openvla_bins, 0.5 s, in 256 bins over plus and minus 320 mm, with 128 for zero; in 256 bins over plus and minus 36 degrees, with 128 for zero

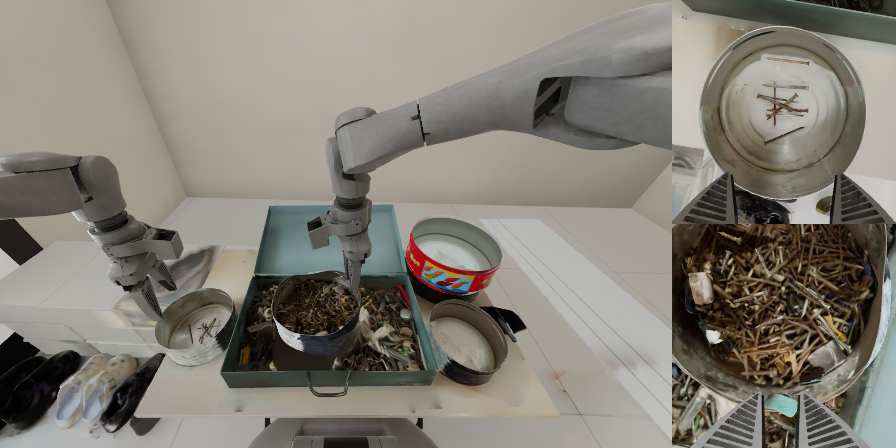R 40 144 637, 5 79 61, -24 -58 78, 26. L -424 190 609, -1 80 60, 17 59 -79, 77. Base. Camera 682, 0 -80 -60

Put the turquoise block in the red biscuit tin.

171 98 155 144 151 149 47 128 128 128 128 128 128 165 128 128 128
